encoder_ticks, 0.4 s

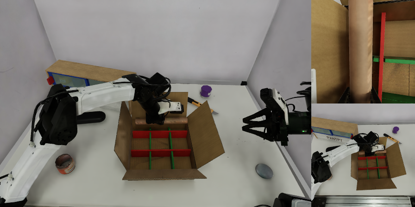R joints -11 55 57 -72 -64 -68, 188 -279 273, 31 85 -42, -94 35 2, 29. L joints -49 138 126 -53 4 39, 364 -40 89, 23 -35 -91, -97 -6 -22, 25. Camera -183 -18 678, 74 0 -67, 2 -100 2
1923,2678,2695,1228,1321,1278,29,1486,3621,3478,1446,2090,2487,25

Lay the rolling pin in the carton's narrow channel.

1923,2678,2695,1228,1321,1278,30,1497,3644,3451,1476,2106,2501,12
